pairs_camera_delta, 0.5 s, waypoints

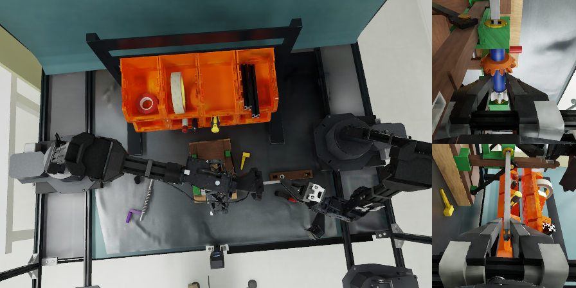R 212 121 896, -92 -39 8, 0 -20 -98, 7. L -11 135 890, -14 20 97, 11 98 -19, 14. Camera 1043, 0 -22 -98

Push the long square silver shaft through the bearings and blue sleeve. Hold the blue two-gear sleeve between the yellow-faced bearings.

R: position x=-14 y=+0 z=+0 rotation rx=-0.6 ry=-0.1 rz=-0.6 grip=-7 | L: position x=-1 y=+0 z=+0 rotation rx=+0.1 ry=+0.0 rz=+0.0 grip=-14
